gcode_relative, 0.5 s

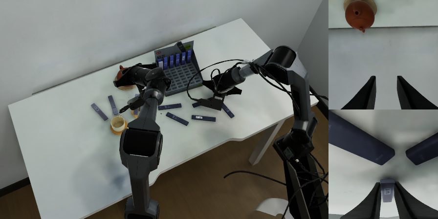R 360 -231 17, 37 -38 -85, 71 70 0, 17. L 454 150 240, 80 17 -58, -15 99 9, 26. Camera -250 365 1123, 48 -25 -84, -46 -89 0

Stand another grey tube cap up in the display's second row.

T1 G91 G1 X3.5 Y14.6 Z39.3 A14.2 B-2.9 C-9.2 S2.3
T2 G91 G1 X0.0 Y0.0 Z0.0 A0.0 B0.0 C0.0 S25.0
